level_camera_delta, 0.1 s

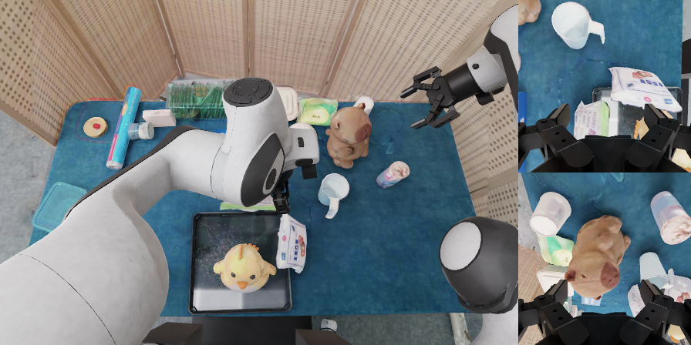R 406 640 416, -57 82 -6, 15 4 -99, 85. L 66 635 190, 24 96 -15, 3 -16 -99, 85. Camera 873, 1 94 35, 100 -1 0

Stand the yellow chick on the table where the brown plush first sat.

R499501501500500500501 L456496451496501512499
